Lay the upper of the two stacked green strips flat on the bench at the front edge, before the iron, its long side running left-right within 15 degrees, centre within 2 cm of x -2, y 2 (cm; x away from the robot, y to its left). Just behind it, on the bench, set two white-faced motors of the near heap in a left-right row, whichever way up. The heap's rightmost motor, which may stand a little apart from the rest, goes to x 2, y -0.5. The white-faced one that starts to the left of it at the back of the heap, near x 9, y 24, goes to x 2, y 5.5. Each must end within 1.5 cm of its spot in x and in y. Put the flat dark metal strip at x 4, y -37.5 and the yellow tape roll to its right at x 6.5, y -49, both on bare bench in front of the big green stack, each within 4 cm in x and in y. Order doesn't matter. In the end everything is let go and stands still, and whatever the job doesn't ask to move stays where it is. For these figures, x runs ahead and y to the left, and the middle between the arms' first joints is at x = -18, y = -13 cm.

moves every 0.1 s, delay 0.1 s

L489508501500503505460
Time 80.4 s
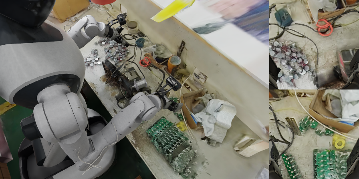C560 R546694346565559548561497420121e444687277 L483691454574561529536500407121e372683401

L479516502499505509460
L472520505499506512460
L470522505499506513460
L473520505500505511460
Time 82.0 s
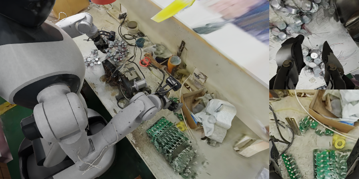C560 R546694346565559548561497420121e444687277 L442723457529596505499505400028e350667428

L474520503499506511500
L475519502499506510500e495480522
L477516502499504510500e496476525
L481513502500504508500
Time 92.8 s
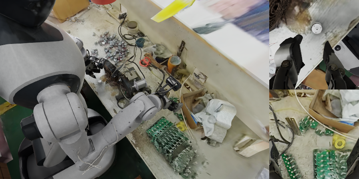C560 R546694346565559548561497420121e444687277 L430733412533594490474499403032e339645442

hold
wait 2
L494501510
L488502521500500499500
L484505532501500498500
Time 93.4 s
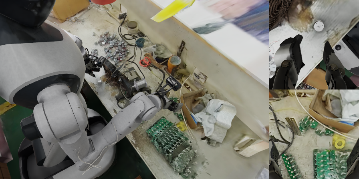C560 R546694346565559548561497420121e444687277 L429732414535593490474499404032e339641444

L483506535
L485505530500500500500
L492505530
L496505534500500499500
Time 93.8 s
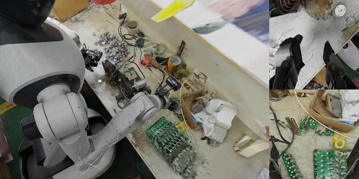C560 R546694346565559548561497420121e444687277 L424734426537592489474499403032e339629450

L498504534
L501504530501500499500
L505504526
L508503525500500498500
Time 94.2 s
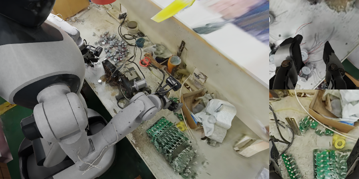C560 R546694346565559548561497420121e444687277 L424735438538592489473499404032e340625452

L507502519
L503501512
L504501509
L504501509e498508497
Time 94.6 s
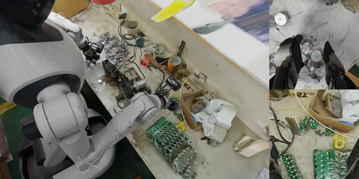C560 R546694346565559548561497420121e444687277 L426736445540591489473500404032e341626452

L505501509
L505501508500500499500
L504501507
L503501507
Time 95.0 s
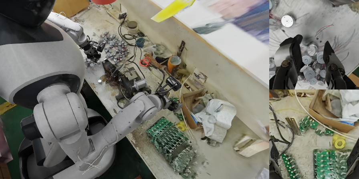C560 R546694346565559548561497420121e444687277 L428737448540591488473499404032e341629451

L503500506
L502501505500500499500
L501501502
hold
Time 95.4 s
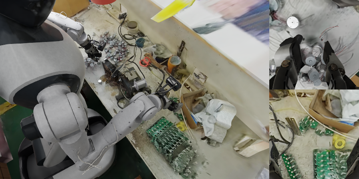C560 R546694346565559548561497420121e444687277 L429737450541590488473500404032e341630451

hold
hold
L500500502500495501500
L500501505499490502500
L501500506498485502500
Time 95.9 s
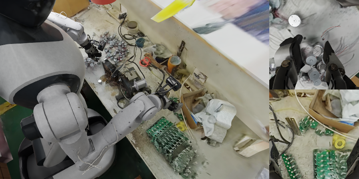C560 R546694346565559548561497420121e444687277 L429737451541591490478499402032e341631451

L502500508498482502500
L502500508498482503500
L502500508498482503500
L505498508499482502500
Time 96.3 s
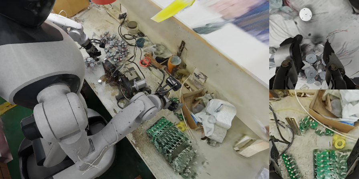C560 R546694346565559548561497420121e444687277 L428738455538593498504496400032e340635448

L505499507499481502500
L506499506498481502500
L507500505497482502500
L508500503498482502500
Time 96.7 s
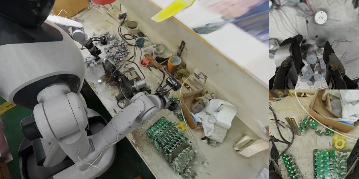C560 R546694346565559548561497420121e444687277 L429738458533594506531495405032e340641445

L508501504498481502500e506524489
L509500501498482502500e508524489
L510500502498482502500
L511500500498482502500
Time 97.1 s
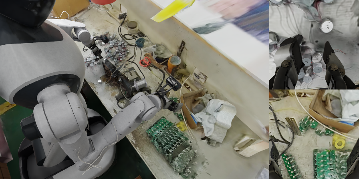C560 R546694346565559548561497420121e444687277 L432738460527596512556495418032e342649441

L510501500498481503500
L510501498498482503500
L510500497498482502500
L509500495498482502500
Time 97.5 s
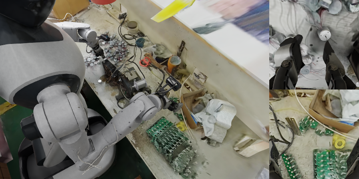C560 R546694346565559548561497420121e444687277 L435739460518597516577496436032e348657439

L509501495498482503500e517522487
L509502495498482503500e518523485
L509502495498481502500
L508506496499485501500
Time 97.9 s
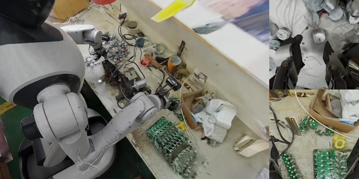C560 R546694346565559548561497420121e444687277 L437739458510598517590499457032e354664435

L508510494498488500500
L504507497499494501500
L502507499
L500508501
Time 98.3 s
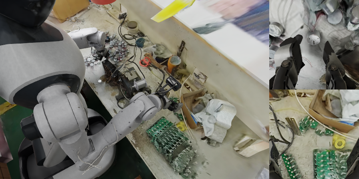C560 R546694346565559548561497420121e444687277 L440743456505598518596500471032e361675423

L499508500e504508484
L499507500e505508483
L499508499
L499508500
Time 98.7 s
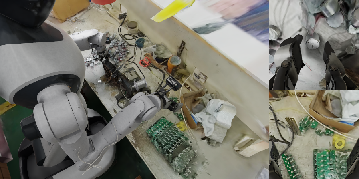C560 R546694346565559548561497420121e444687277 L440745456505598518596500471032e363677419

L499507500
L499504500e503504490
Le502504491
hold
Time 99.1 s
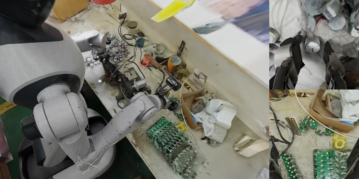C560 R546694346565559548561497420121e444687277 L440747457505598518596500471032e364678417

hold
hold
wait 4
L500500500500500500478
L500500500500500500478
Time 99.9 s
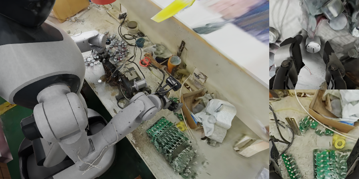C560 R546694346565559548561497420121e444687277 L440748457505598518596500472032e364678416

L500500500500500500487
L500500500500500500487
L500500500500500500487
L500498500
L500496500
L501487501
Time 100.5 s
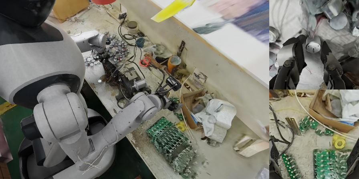C560 R546694346565559548561497420121e444687277 L440747456505598517596500472024e364678416

L501478501e499500499
L502471501e497497507
L502467500
L501479502
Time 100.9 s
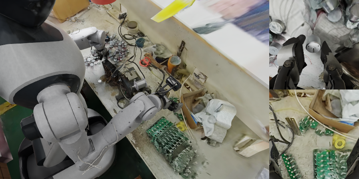C560 R546694346565559548561497420121e444687277 L440739456505598517596500473024e363677418

L500492503
L501499499
L502499499
hold
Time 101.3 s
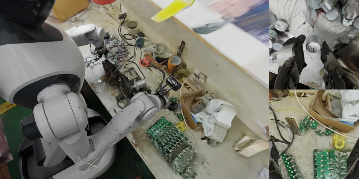C560 R546694346565559548561497420121e444687277 L440735457506598518596500471024e360674424

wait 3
L492494490502505498490
L484487480503510497490
L479485474503512497490
L479485475504512496490e465491472
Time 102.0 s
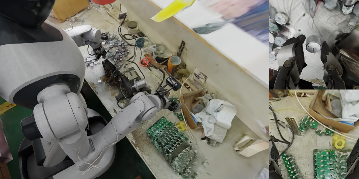C560 R546694346565559548561497420121e444687277 L436732451511597520593498462024e353672421

L479486474504512496490e466490468
L481488471504511496490
L483490468504512497490
L485492469503511497490
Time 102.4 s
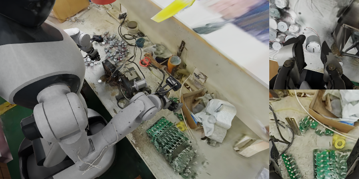C560 R546694346565559548561497420121e444687277 L430726441520595524584495446024e340667410

L489495467503512497490e475483470
L491498463503512497490e478482469
L493499462503511497490
L496503463503512497490
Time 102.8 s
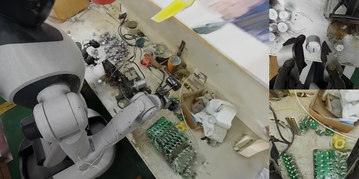C560 R546694346565559548561497420121e444687277 L426724428529592525574495433024e330660401

L500507462503513496490
L500508465503512497490
L503513467503512497490
L507517468503513497490
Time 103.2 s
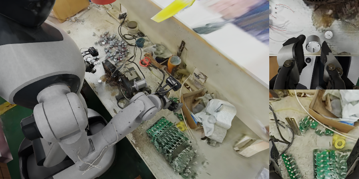C560 R546694346565559548561497420121e444687277 L427726415539589525561495421024e325654398

L507518470503512498490
L511518473504512497490e504506496
L514520473504513496490e507509495
L513521475503511496490
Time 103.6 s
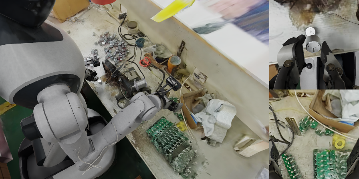C560 R546694346565559548561497420121e444687277 L432733403547585522545498411024e326655397

L507513485502506498490
L508512491501504499490
L511513492501504499490
L510513493501504499490
